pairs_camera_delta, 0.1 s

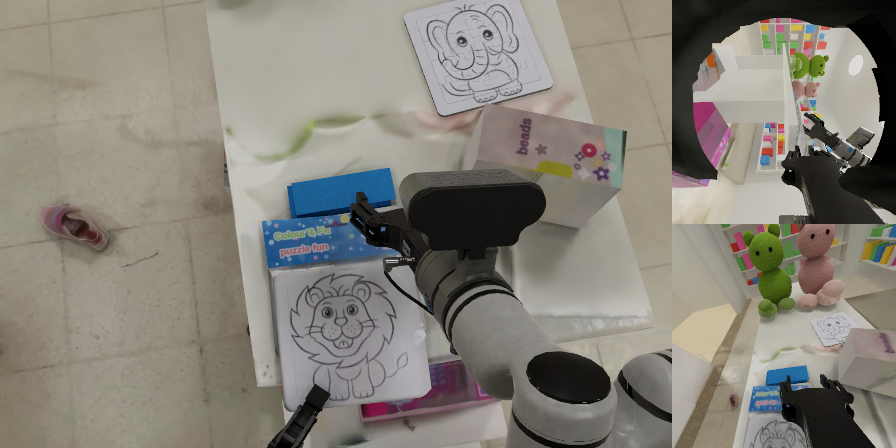R 58 -21 728, -23 -42 88, 97 -8 22, 62. L -19 169 716, 55 -80 25, 0 -30 -95, 23. Camera 749, 0 -30 -95

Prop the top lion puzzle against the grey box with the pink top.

R: position x=+0 y=+0 z=+0 rotation rx=+0.1 ry=+0.0 rz=+0.0 grip=-2 | L: position x=+0 y=+0 z=+0 grip=-4
